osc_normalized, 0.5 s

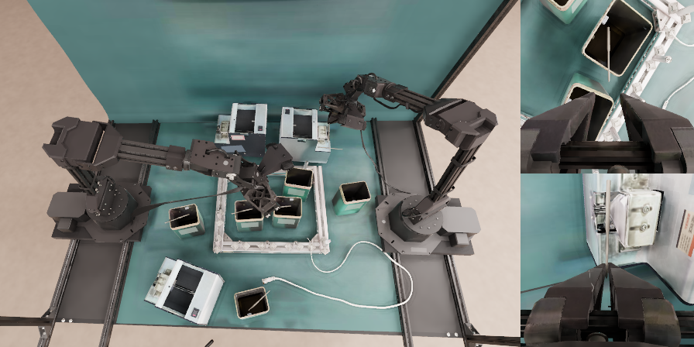R 338 -225 102, -2 27 -96, 5 96 27, 1. L -2 -7 194, 1 -37 -93, -83 -53 20, 24. Camera -315 4 979, 45 1 -89, 4 -100 1

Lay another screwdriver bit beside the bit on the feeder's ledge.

[0.005, 0.000, -0.001, 0.000, 0.000, 0.000, 1.00, 0.000, 0.000, 0.000, 0.000, 0.000, 0.000, 0.33]
